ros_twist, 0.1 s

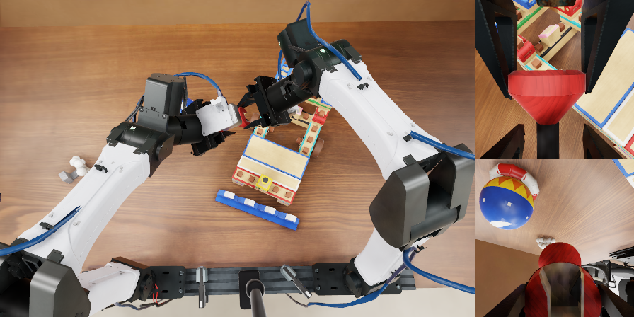R 343 10 191, -10 73 -68, -93 -32 -20, 47. L 331 44 176, 34 -70 -63, -94 -30 -18, 38. Camera 61 29 780, 30 -1 -95, -2 -100 0

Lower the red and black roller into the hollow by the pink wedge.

right_twist: {linear: {x: 0.000, y: 0.000, z: 0.000}, angular: {x: 0.00, y: 0.00, z: 0.00}}
right_gripper: {position: 0.002}
left_twist: {linear: {x: 0.000, y: 0.000, z: 0.000}, angular: {x: 0.02, y: -0.01, z: 0.01}}
left_gripper: {position: 0.038}
